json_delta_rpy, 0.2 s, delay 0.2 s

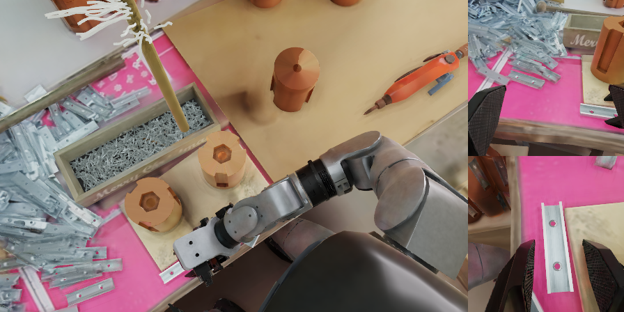R 197 55 15, 30 72 -62, 92 -38 0, 37. L 163 150 125, 95 -12 -31, -13 -99 -2, 82. Camera 119 16 756, 17 -21 -96, -79 -62 0

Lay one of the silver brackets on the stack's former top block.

{"right": {"position": {"x": 0.2, "y": 0.3, "z": -0.1}, "rotation": {"roll": 0.2, "pitch": 0.0, "yaw": 0.1}, "grip": 0.07}}
